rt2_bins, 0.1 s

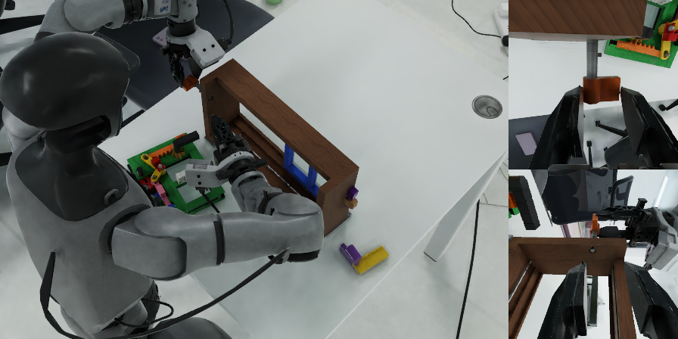R 279 46 148, 37 93 -7, 2 6 100, 32. L 326 170 142, -16 -20 -97, -99 6 15, 32. Camera -168 -475 1054, 40 38 -84, 69 -72 0

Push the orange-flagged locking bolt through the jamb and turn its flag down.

0 128 128 128 128 128 128 151 128 127 128 128 128 128 162
